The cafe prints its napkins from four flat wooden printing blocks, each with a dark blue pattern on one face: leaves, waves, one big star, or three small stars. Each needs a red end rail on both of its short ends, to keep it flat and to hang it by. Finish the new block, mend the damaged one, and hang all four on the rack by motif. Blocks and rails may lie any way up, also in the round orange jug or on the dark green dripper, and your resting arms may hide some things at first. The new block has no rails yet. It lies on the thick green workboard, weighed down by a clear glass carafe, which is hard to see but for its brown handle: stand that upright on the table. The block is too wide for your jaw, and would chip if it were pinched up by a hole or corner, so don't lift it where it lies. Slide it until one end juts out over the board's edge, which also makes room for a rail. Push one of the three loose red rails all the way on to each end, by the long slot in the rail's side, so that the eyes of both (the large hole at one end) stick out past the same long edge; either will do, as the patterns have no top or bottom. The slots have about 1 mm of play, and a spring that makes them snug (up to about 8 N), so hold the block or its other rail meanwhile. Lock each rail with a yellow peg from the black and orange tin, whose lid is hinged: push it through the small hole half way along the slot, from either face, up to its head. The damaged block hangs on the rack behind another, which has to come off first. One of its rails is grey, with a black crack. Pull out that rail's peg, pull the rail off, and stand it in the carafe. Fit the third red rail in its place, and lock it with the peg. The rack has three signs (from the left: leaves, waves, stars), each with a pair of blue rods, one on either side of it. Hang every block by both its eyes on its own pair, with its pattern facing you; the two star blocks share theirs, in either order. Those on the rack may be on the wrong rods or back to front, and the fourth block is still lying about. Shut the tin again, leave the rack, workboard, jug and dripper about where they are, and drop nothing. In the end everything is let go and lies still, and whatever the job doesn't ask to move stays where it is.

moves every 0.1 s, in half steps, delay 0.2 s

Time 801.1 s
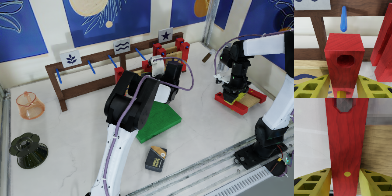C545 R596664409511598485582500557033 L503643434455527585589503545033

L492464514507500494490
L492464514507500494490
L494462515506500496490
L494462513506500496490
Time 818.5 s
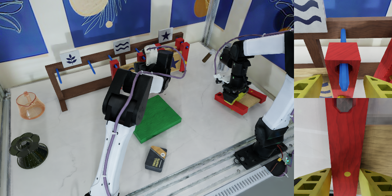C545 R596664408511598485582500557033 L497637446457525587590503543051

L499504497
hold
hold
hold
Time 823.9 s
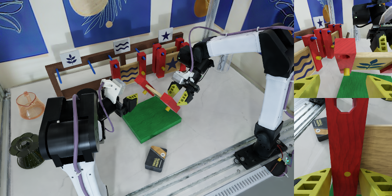C545 R528642386440555441426491567033 L489630391567503574574511433057

R489484495493498512490
R495488496494500508490
R496492498
R498496499
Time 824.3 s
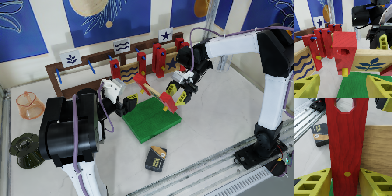C545 R526640385438549439426488566033 L489630391567503574574511433057

hold
hold
hold
hold
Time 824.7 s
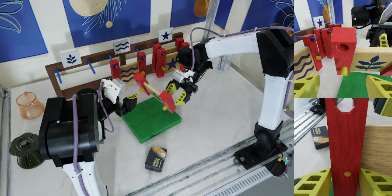C545 R525639384437547438426487566033 L489630391567503574574511433057

L511502516
L521502527
L519498530
L522488534504500502500
L516484533
L514486532
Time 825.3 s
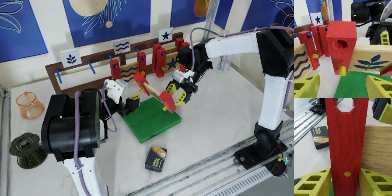C545 R525640384437547438426487566033 L492632393567505574573510433057

L510490526
L509490524
L511490525
L512488527
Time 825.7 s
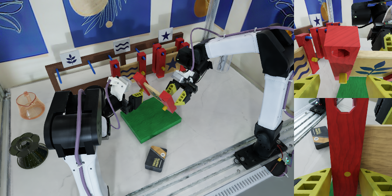C545 R525640384437547438426487566033 L494632396567504574573510433057

L514488528
L509488524
L505488518
L503488514
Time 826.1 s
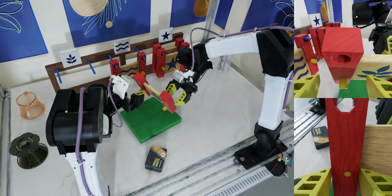C545 R525640384437547438426487566033 L496632398567504574573510433057

L503488512
L503488512
L503488512
L502490510
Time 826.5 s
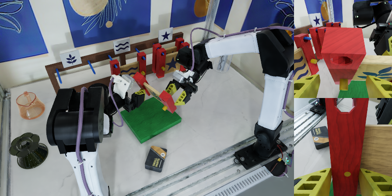C545 R525640384437547438426487566033 L496632398567505574574510433057

L499496506
hold
hold
hold
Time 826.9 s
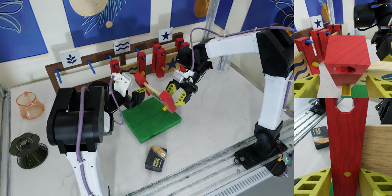C545 R525640384437547438426487566033 L496630400567504574574511433057

hold
hold
L500498500502500501460
L501498498502500501460
L501498498500500500463
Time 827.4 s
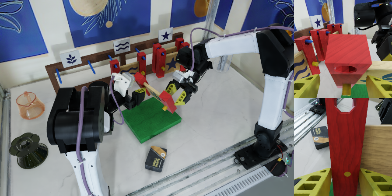C545 R525640384437547438426487566033 L496631400567504574574511433048

L497498501500498500469
L497498501500498500469
L497498501500498500469
hold
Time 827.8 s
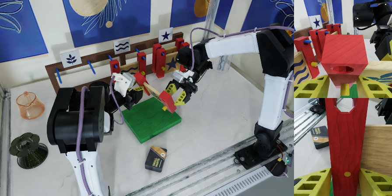C545 R525640385437547439426487566033 L496631400567504574573511433033

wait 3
R503498499501500498522
R503498499501500498522
R503498499501500498519
L503488497
R503504499 L504484495507504499490
R503504499 L505484493507506499490
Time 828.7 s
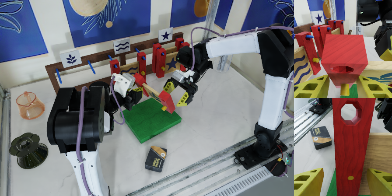C545 R525639385436547439426486566054 L495633400565507576575510435033

R503504499 L507484494507506499490
R503504499 L504484495507504499490
R503504499 L506486496506504501490
R503504499 L504488495504504500490
R502504501 L504492495
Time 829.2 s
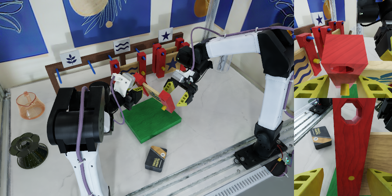C545 R525639385436547439426486566054 L495632400565506576575511435033

L504494495
L503496497
hold
hold
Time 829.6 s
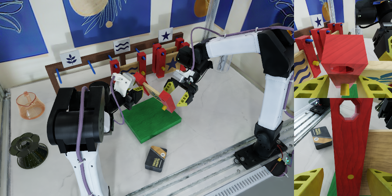C545 R526639384437547439426487566054 L496631400566505575574512434033

hold
hold
R510494513
R522484525
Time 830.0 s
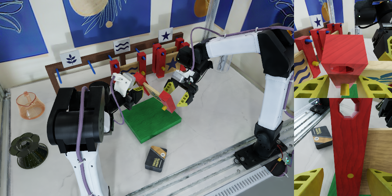C545 R526639384437548439426487566054 L496631400566505575574512434033

R532476536
R538478543500504500500
R551484548502512495500 L476492500493488497490
R558488552506518492500 L452488501486476496490
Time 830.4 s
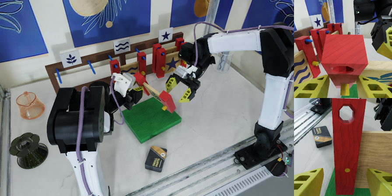C545 R528635388436548440426484566054 L496631400566505575574512434033

R551490544506518492500 L448488499484474497490
R553478547514522493500 L434498502477464497490
R559468550518526495500 L430516504469458495490
R553470543518526495500 L437530503467462494490
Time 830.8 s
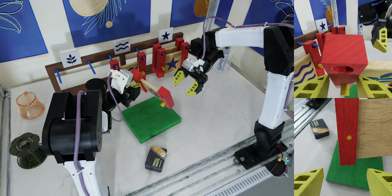C545 R535634396433551447432485572054 L493625399563504578577512438033

R537484525509518495500 L428528499466456494490
R519500506500510496500 L417526496465450491490
R509510500493506495500 L403518488465446489490
R507510499493506495500 L392512483467446486490
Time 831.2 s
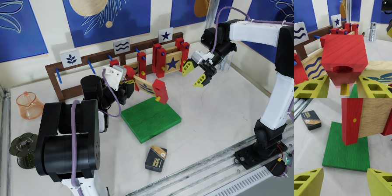C545 R542629402428556459439477576054 L485623399550510586586505450033

R504508500495506496500 L412518486473456488490
R504506500495506496500 L413522484473458486490
R504504502497504497500 L412520481473458486490
L420514483479462489490
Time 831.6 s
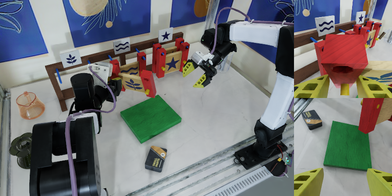C545 R542630402429557459439479577054 L472621397530517594595497470033

L412510481481458489490
L410512482482456490490
L421510485484462491490
L417514485485458495490
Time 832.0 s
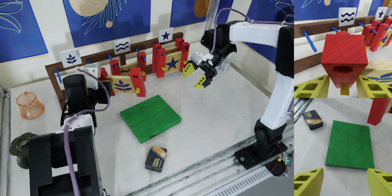C545 R543630401429557459440481578054 L462623394515526595599489488033

L413518484484456497490
L427510488487464501490
L421514485486460503490
L417518485484458506490
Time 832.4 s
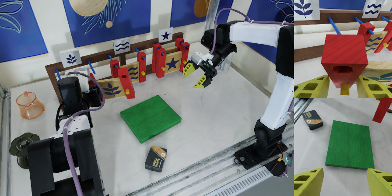C545 R543630402429557459440481578054 L451628391499535594599486507033

L429512488488464508490
L422522488483462510490
L422530488480462511490
L428530490481466509490
